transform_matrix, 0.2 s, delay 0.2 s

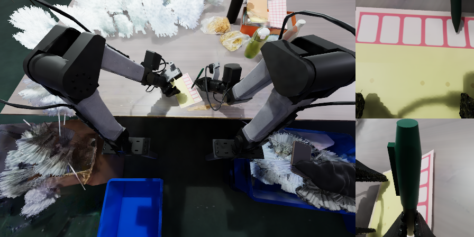R 332 -77 41, 54 73 -41, 39 -65 -65, 9. L 326 38 15, 29 -62 -73, -90 -43 0, 84. Camera -78 -3 555, 37 4 -93, 3 -100 -3
right matrix: 0.746 0.393 0.537 0.332 -0.185 -0.653 0.735 -0.077 0.639 -0.648 -0.414 0.041; gripper: 0.009
left matrix: 0.317 -0.903 0.290 0.326 -0.661 -0.430 -0.615 0.038 0.680 0.003 -0.733 0.015; gripper: 0.084

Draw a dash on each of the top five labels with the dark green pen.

right matrix: 0.753 0.364 0.548 0.337 -0.202 -0.665 0.719 -0.089 0.626 -0.652 -0.427 0.038; gripper: 0.000
left matrix: 0.371 -0.898 0.237 0.307 -0.681 -0.437 -0.588 0.045 0.631 0.057 -0.774 -0.007
